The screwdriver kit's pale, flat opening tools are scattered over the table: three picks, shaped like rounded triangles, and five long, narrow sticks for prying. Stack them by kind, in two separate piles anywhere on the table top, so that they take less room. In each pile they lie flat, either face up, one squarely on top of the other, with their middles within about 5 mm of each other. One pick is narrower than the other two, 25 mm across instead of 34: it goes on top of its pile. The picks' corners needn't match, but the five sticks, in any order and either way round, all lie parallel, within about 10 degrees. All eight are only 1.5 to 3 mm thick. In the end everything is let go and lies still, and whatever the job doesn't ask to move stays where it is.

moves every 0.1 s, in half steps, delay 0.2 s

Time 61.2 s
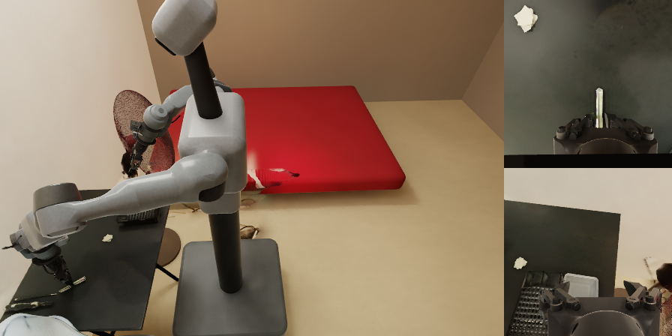C544 R362740496446583486478502597089e447680584 L332774383502600498560497420020e391638359

hold
hold
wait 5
L500500500500500500486
L500500500500500500486
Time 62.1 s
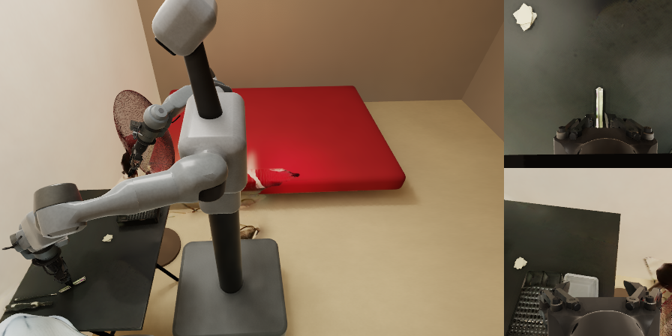C544 R362740496446583486478502597089e447680584 L332774383502600497560497420020e391639359

L500500500500500500491
hold
hold
hold
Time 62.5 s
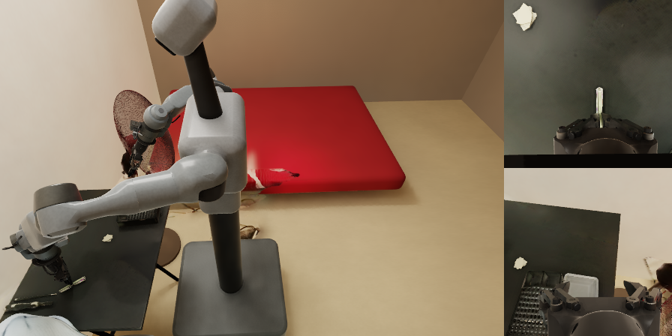C544 R362740496446583486478502597089e447680584 L332774383502600497560497420005e391639359

L500500500500500500505
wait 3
L502500501
L502498501
L503498503
L502500504
hold
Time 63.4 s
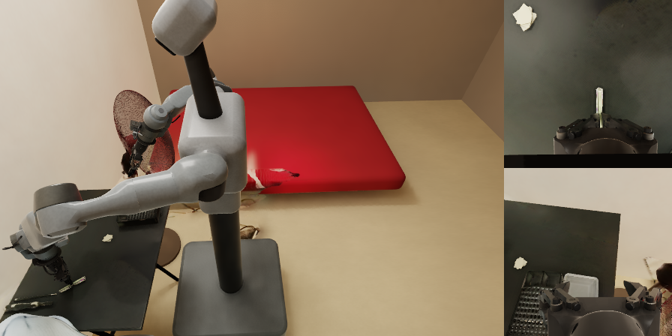C544 R362740496446583486478502597089e447680584 L332774383502600497560497420005e391639359

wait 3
L500498500
L500496500
L502498501
L500498503
hold
hold
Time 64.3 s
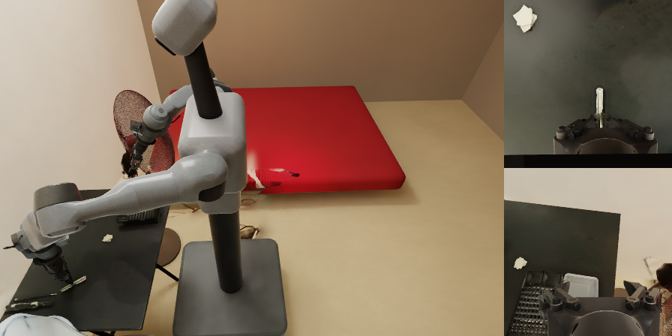C544 R362740496446583486478502597089e447680584 L332774383502600497560496420005e391639360

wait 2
L498498499
hold
L497498497
hold
L497496497
L497494497
L497494500
L500498503
L502502501
L500504500
hold
